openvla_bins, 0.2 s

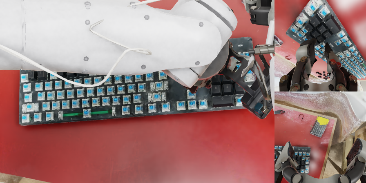R 213 -154 695, 9 -62 78, 97 -13 -21, 121. L 122 -31 825, 25 13 96, -59 80 4, 16. Camera 848, -22 -28 -94

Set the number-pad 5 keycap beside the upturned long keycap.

128 128 128 128 128 128 255 128 127 128 109 116 52 34
